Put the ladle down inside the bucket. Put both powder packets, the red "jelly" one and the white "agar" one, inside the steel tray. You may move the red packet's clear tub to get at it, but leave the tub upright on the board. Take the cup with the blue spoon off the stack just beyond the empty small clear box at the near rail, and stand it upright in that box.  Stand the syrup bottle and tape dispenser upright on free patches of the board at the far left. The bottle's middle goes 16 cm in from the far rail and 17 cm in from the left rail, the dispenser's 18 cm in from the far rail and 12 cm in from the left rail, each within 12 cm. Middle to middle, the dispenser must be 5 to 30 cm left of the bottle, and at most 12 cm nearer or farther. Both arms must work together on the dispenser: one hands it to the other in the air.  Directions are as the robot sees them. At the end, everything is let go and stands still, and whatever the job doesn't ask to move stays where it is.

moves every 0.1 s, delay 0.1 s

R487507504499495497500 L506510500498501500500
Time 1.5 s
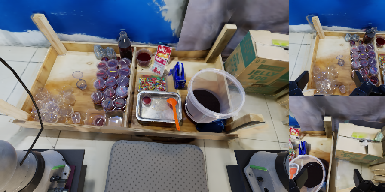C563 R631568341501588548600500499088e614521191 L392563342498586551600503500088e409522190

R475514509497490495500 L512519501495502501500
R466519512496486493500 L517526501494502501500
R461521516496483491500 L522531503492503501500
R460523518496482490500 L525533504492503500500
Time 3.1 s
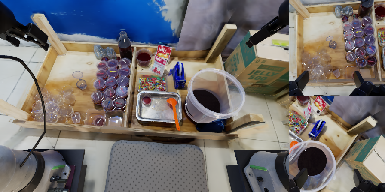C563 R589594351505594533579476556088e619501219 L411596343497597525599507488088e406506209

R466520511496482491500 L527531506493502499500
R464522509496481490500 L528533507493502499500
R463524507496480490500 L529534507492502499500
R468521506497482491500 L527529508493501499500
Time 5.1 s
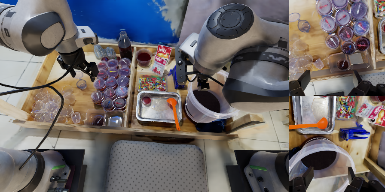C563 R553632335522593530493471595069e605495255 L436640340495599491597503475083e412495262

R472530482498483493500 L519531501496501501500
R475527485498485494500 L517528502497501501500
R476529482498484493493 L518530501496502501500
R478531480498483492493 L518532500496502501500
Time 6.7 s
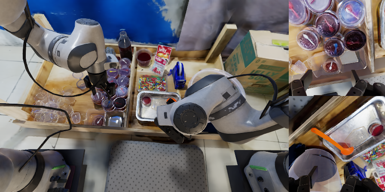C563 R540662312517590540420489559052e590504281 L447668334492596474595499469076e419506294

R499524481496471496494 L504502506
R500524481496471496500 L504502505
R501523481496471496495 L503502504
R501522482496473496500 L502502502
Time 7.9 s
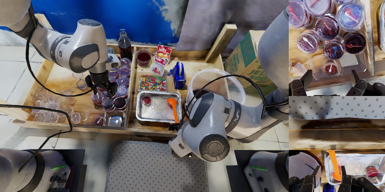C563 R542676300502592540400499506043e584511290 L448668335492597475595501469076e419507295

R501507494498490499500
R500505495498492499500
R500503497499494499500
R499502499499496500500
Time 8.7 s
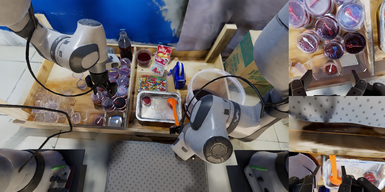C563 R543678299500592539400500498043e583512291 L448668335492597475595501469076e419507295

R498499501
R498499501
R497499502
R497498502
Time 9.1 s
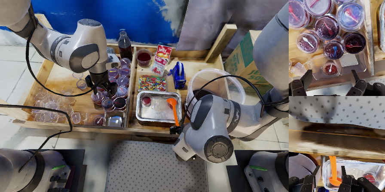C563 R543679298499592538400500497043e583512291 L448668335492597475595501469076e419507295

R498498501
hold
hold
hold
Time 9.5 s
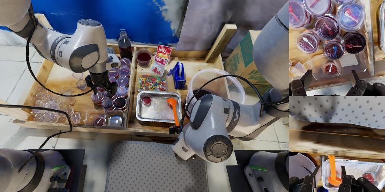C563 R542679299499592538400500497043e583512292 L448668335492597475595501469076e420507295

R501507506498499500500 L498511497500504500500
R502515512496499500500 L496523493500507500500
R503522515496499500500 L494535489500509500500
R503528514495500499500 L492544486499510500500
R502537511496500499500 L492545486499509500500
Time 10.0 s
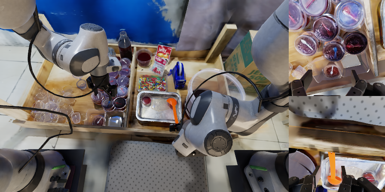C563 R543681303498593537400500495043e582514294 L447674333489597477592501462076e421510299

R500543509496501499500 L493543488499509500500
R500544508497501500500 L494538491499506500500
R499543508497502500500 L496533495499504500500
R500536506499503500500 L497531499
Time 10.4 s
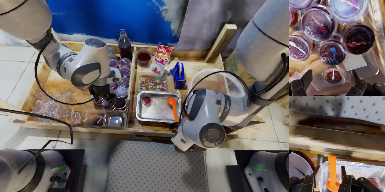C563 R543689306498594535400501493043e580521301 L446685329488597477589501455076e424516306

R499530505499504501500 L498531502
R499521503500504501500 L499528503
R499515501501504501500 L499525503
R500510501501504501500 L499518503
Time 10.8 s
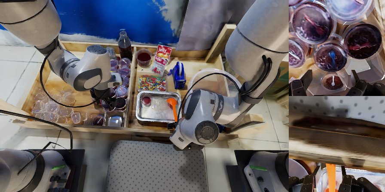C563 R543695307498594533400501493043e579527305 L446691329488596477589500454076e426521310

R500508500501503501500 L499512503
R500506500501503501460 L499507503
R501506500501503501460 L499505502
R501506500501503501461 L499504502
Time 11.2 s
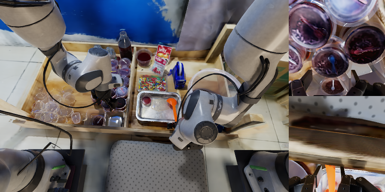C563 R543696308499594534400501494029e578528306 L445694330488596477589500454076e427523312

R500505499500502501470 L499503500
R499503498500501501480 L500502500
R499501499500501500481
R500500499500500500481
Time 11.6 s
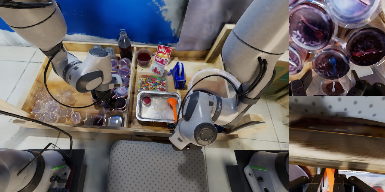C563 R543697308498594534400500496018e579529307 L445695330487596477589501454076e427524312

R500500499500500500481
hold
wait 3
L500499500500500500460
L500499500500500500460
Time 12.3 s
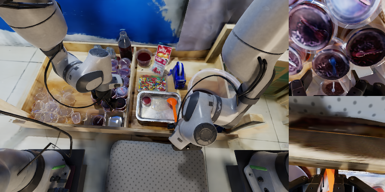C563 R543697308498594534400500496018e579529308 L445695330487596477589501454073e427524312

L500499500500500500460
L500499500500500500460
L500499499500500500460
L500499499500500500460
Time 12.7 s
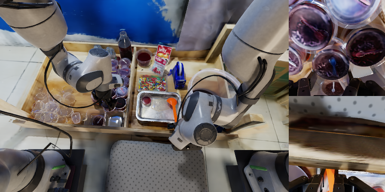C563 R543697308498594534400500496018e579529308 L445695330487596477589501454060e427524312

L500499499500500500460
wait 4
R499485499
R498470499
R498464499
R497451500 L500495499
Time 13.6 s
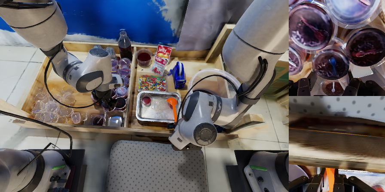C563 R542695308498594535400500497018e579527306 L445695330487596477589501454060e427524312

R498442500 L500490499
R500446500 L499489499
R503443506500499499490 L499485499
R505442510500501499490 L499483498
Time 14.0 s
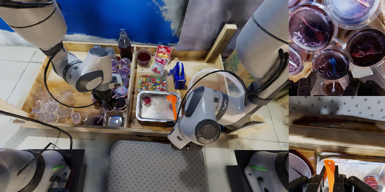C563 R540684307498594534400499497018e583517298 L446694331488597477589501454060e427523311

R505443512 L499482497
R504441516500502500490 L498483496
R504440518500502500490 L497485495
R504440519500503500490 L497487494
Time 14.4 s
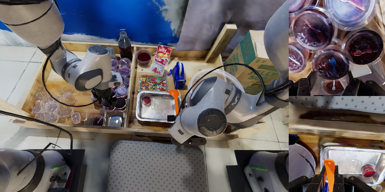C563 R540671310501594534400501501018e589508288 L446691331488597479589501454060e427521310

R503439520501503501490 L497489494
R503438520501503501490 L497491494
R503439519 L497492495
R502438520501502502490 L497493495
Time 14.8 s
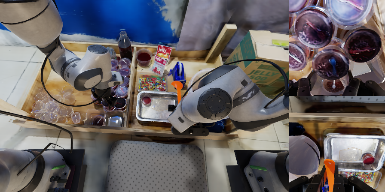C563 R540657316504595532400502506018e596500275 L446690331488597479589501454060e426520309

R502441519502502502490 L497493495
R501446518503501503490 L498494496
R501458514503500503490 L498495498
R502464511503500502490 L499497499
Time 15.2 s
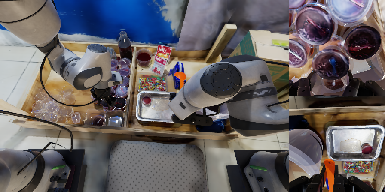C563 R540644320505595532401502510018e601496262 L445688330487596477589501454060e426519308

R501469509
R500471509
R500472510502500501490
R500474510
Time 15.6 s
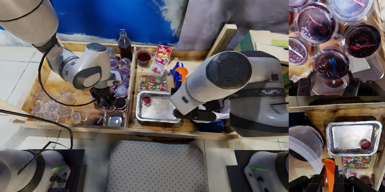C563 R540639322505594533401501511018e604495256 L445688330487596477589501455060e425519308

R500478508
R500479508
R500480508
R500479508501500501490
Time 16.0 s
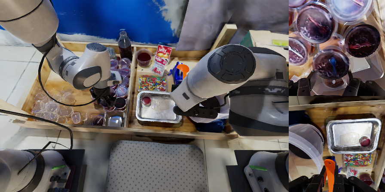C563 R541637323505594533401501512018e605494253 L445688330487596477589501454060e425519308

R499478508
R498480507
R497482506
R497484506
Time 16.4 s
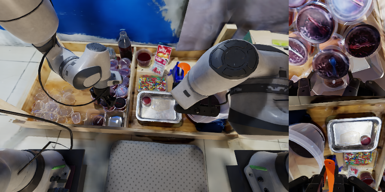C563 R541635324506594533401502513018e607494251 L445688330487596477589501454060e425519308

R497486506
R498488505
R498492504
R499496502
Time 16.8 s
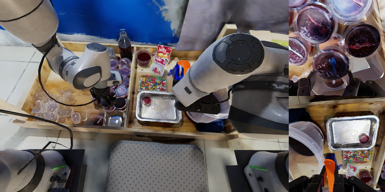C563 R541631325505594534401500512018e608494250 L445688330487596477589501454060e425519308

hold
hold
R500502499
R500502499
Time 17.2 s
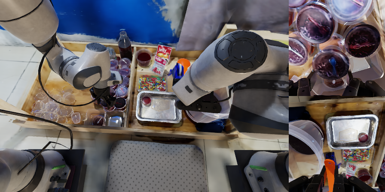C563 R541631325505594534401500512018e608494249 L445688330487596477589500454060e425519308

R500502499
hold
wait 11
R510494501497508502490 L502499488500493500490
R522489502494516503490 L504498477500486500490
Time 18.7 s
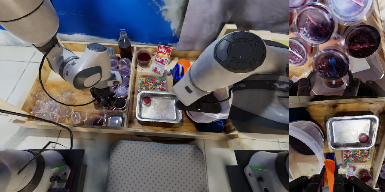C563 R541631325505594533401500514018e609494249 L445688330488596476589500455060e425519308

R532483503492521504490 L509497466501481500490
R538477504492523504490 L513495459501478500490
R540475503493524504490 L518494458501478500490
R540476501493524504490 L521493459501479500490
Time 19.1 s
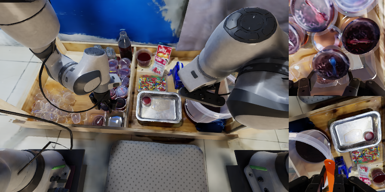C563 R550628326508597521407499537018e612494246 L448689321493596474596500474060e426519308

R538482500492524504490 L522492465502481500490
R536487499492524505490 L522492469502482500490
R532496500491524507490 L517493476502485501490
R529504501491523508490 L513495481501488501490
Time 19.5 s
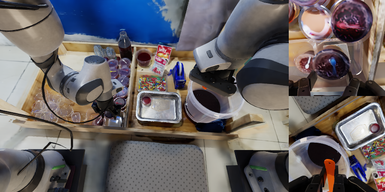C563 R559625326506599509420500559018e617494243 L455689312498596473600500491060e428519307

R526515502490522511490 L509501487501492501490
R523524503489521512490 L507506490501495500490
R518534505489520513490 L505514492501497500490
R513541509490520514490 L503521492
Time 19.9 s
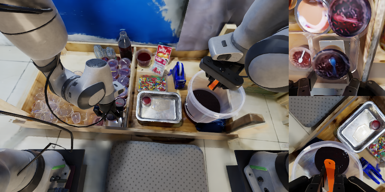C563 R566630325495600496435500576018e618494247 L457690310499596473600500496060e430520308

R509543510492518512490 L502525494
R506542510493516511490 L503528497
R505545509495512508490 L504524500
R505548509497508506490 L504520501
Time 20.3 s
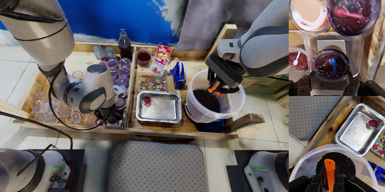C563 R568641325480597488450501587018e614494258 L456697308499596473600500497060e432525311

R505537510499504502490 L504513501
R505539511 L503508501
R503541513501500500490 L503503501
R502540513 L503501501
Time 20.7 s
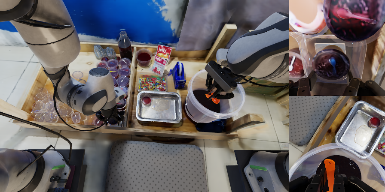C563 R568652325476596486454501589018e607496269 L456700309499596472600500498060e433529313

R503545513 L503500500
R504548513502499500490 L503500500
R502546512 L502500499502499500514
R503544511 L501500499501499500508
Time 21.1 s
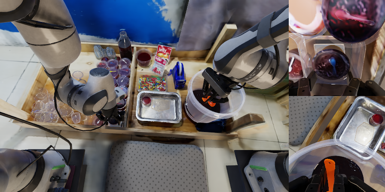C563 R569664325473595486454500589018e599501280 L457700309499596473600500498060e434529313

R504535512501499499490 L500500499501499500508
R504528512 L498499498
R503517512 L498499498
R503510511 L498499498
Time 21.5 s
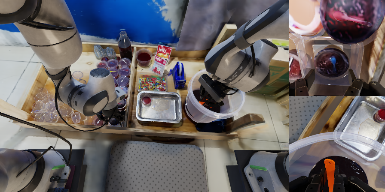C563 R569672326474595484453502588018e593506288 L458701309499597474600500499068e435529313

R502505510502500499518 L499486498
R502502509502500499518 L499473499
R503501509502500499518 L500461500
R503501508502500499509 L500450500
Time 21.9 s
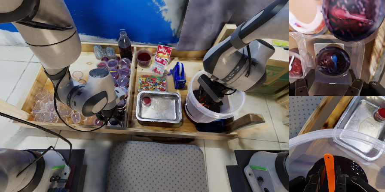C563 R569673327474595485453501588035e593507290 L458698309500597475600500499068e433526311

R503501506 L500445502
R503502504e507501506 L499443504
R502487504501504500500e514491492 L499450509497494501500
R502472505500509500500 L500458513497488500500
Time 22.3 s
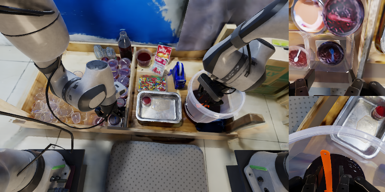C563 R569673328474596487454500589035e594506290 L459686311500597476600500499068e429517304

R502457506500513500500 L502466515496484500500
R500445504500516500500 L504473517496483500500
R499438500499518501500 L506477519496482500500
R499436495498518502500 L511479523496481499500
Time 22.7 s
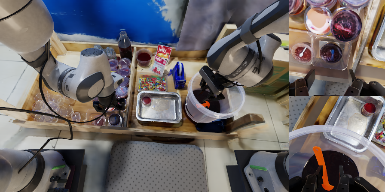C563 R570664335474596492466499594035e599502284 L460679316504597475599500516068e424512300

R498439498497520501500 L514478527495480498500
R496443503496522501500 L516477531495478498500
R496455501496520500500 L514479527495481498500
R494467509494522499500 L516478529495480498500
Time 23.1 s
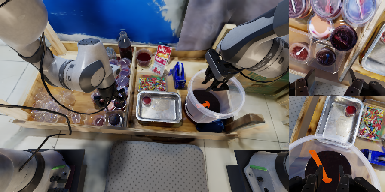C563 R568649340473596498484498599035e606497273 L463675325510596475593499536068e421510299

R494476516492524497500 L518477531495477498500
R493485526490525496500 L520475534495475497505
R491490535490526495500 L520474536495475497505
R493496530491521496500 L517477528495480497500
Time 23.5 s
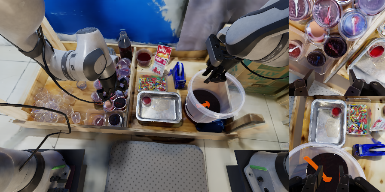C563 R566642348475597500507502600035e608496271 L467671334517596476582499557073e420510299

R492502533490520495500 L516477528495481497500
R492504535489521494500 L517477529495479497500
R493504530490518495500 L515479525495482497500
R493505534491520494500 L515478528495481497500
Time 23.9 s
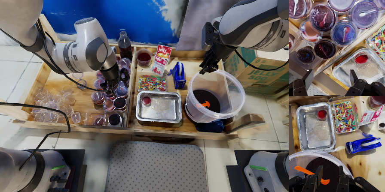C563 R563642358478598499526507596035e605499277 L470667343523595479569500572073e420510299

R492505537490522494500 L515477530495479497500
R494505529491519494500 L513479526496483497500
R492508532491520494500 L514478529496481497500
R491511535490522493500 L516477532495478497500
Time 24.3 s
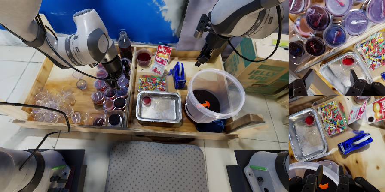C563 R561643369481598497543511589035e601503286 L474664350527595482554500584073e419510300

R493510525492518493500 L513480525496483497500
R492515528492519491506 L515479528496482496500
R492519530491521490506 L517478531495479496500
R494515523492517491506 L515481524496484497500
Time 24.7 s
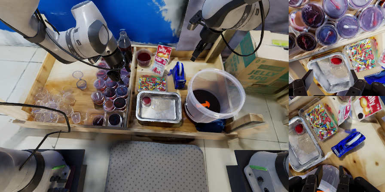C563 R559647378484599494560514579041e597508293 L476659359532594487536501593073e419510300

R494520525493517489511 L517481527496483497505
R495525527492519487510 L518480530495480497505
R496521521493516488507 L516483525496483497500
R495527523493517488510 L517483528496483496500
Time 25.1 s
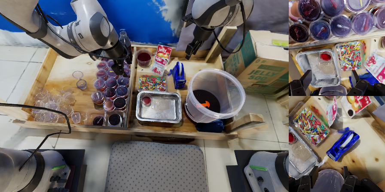C563 R557653386490599491573514567052e591515301 L479655367534594492517502598078e420510299

R496531523493519487510 L518483530496481496500
R497527520494517487507 L516485527496483496500
R498527520495516487510e479537522 L515487525496486497500
R498524518495514488510e482535520 L513490521497489497500
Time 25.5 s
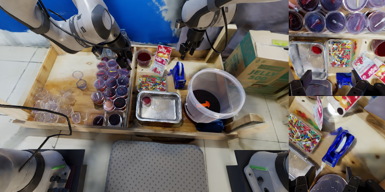C563 R555662392496599487583511554065e585525308 L482651373537593496500504600078e421511300

R498521516495514489507 L512491518497490497500
R498517514495512490500 L511492516497492497500
R500512511496510491500 L510493513498494497500
R502508510497508491505 L508495510498496497500
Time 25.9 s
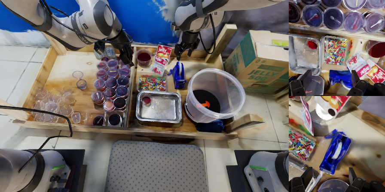C563 R553669396499599484589508545073e582533313 L484650377538593498491505600078e422511300

R503505508497507491505 L507496508498498498500
R503504506497507492500 L506497506
R502503505497507492500 L506497506
R502503505498506492500 L505496505
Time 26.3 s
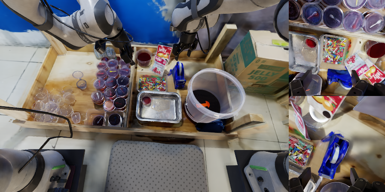C563 R553672398501598482592506540078e581538315 L485650377538593499490506599078e422511300

R502503504498506492500 L505496505
R503501503498505493500 L504497504
R503498501498504493500 L503498502
R503495500498503494500 L502499501
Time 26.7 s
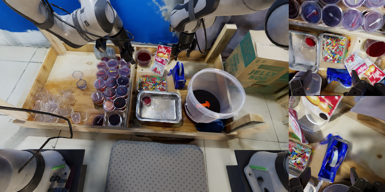C563 R553675399502598482593504536078e580541317 L485649379539592498489506599078e422512301

R503494498498502494500
R504493498498502494500
R504493497499502494500
R503494498499501495500
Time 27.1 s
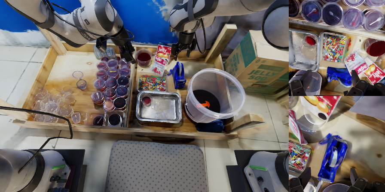C563 R553674400504598480594503535078e579542317 L486649379539592497489507599078e422512301

R501496498500501496500
R500498498
hold
hold
